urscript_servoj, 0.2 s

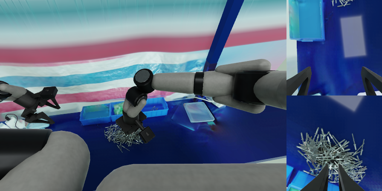R joints -54 5 -75 -82 -57 -58 -64, 371 105 92, 0 0 -100, -64 76 0, 14. L joints 19 112 6 -98 40 -22 -64, 416 426 150, 5 -46 -88, -99 -11 0, 73. Torso joints 658. Base. Camera 63 62 618, 70 0 -71, -1 -100 0
servoj([-0.9489, 0.0923, -1.3149, -1.4254, -0.9947, -1.0089, -1.1228]) # right
rq_move(215) # right
servoj([0.3356, 1.9542, 0.1081, -1.7162, 0.6983, -0.3765, -1.1188]) # left
rq_move(48) # left
set_torso([0.658])
set_base([0.000, 0.000, 0.0000])

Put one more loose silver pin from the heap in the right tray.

servoj([-0.9463, 0.0552, -1.3334, -1.4421, -1.0652, -1.0903, -1.0843]) # right
rq_move(213) # right
rq_move(46) # left
